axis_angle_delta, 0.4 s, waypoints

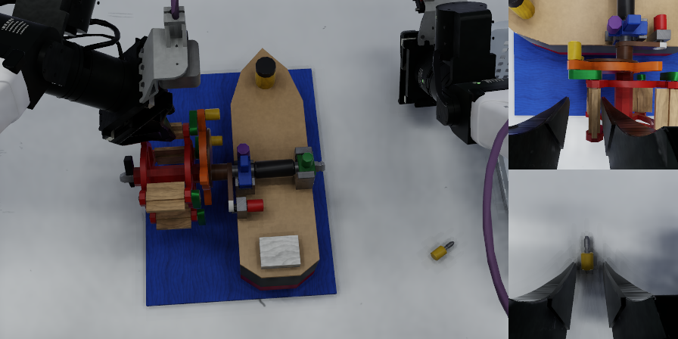R 487 -230 20, 70 9 -71, 12 -99 0, 29. L 344 106 160, 7 -75 -66, -100 -10 0, 32. Camera 4 4 860, 37 0 -93, 2 -100 1

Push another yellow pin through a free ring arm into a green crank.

right position: 0.1 0.2 -0.2; rotation: 0.53 -0.68 0.51 0.4; gripper: 3.0
left position: 1.1 0.2 -1.4; rotation: -0.80 -0.33 -0.50 1.0; gripper: 3.3
